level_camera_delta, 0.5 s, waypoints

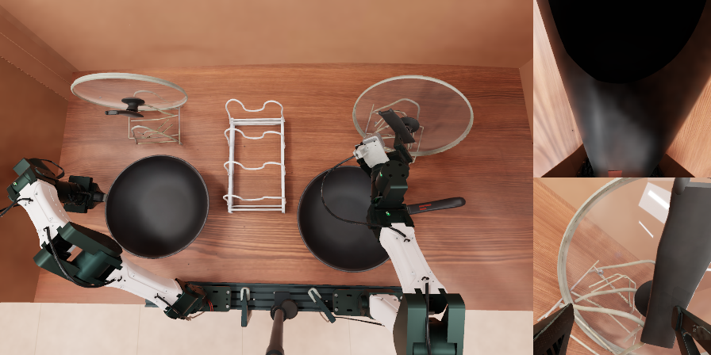R 277 828 279, 19 36 91, 75 -65 10, 74. L -561 933 151, 9 99 6, 10 -7 99, 29. Camera 1019, -5 98 22, 100 5 0

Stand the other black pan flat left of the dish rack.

R511498497500507497501 L530534491500510481471
